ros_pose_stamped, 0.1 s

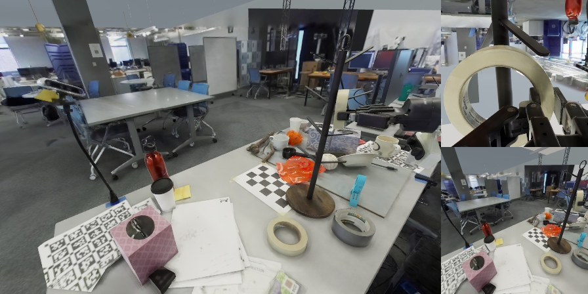R 586 -79 361, 95 29 -12, -29 96 1, 18. Camera 428 455 517, 71 -54 -46, -63 -78 -5
pose: {position: {x: 0.5856, y: -0.0788, z: 0.3607}, orientation: {x: -0.106, y: 0.740, z: 0.102, w: 0.656}}
gripper: {position: 0.0184}

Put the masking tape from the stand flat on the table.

pose: {position: {x: 0.5833, y: -0.0789, z: 0.3663}, orientation: {x: -0.106, y: 0.741, z: 0.102, w: 0.656}}
gripper: {position: 0.0004}
